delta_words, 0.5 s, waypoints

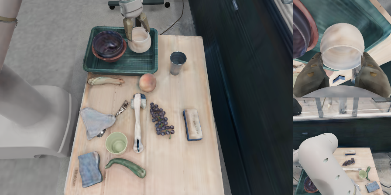R -33 646 650, 21 93 -31, 84 -1 55, 96. Camera 768, 0 89 45, 100 -1 0

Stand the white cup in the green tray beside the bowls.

R left 1 down 32 tipaway 0 close 2
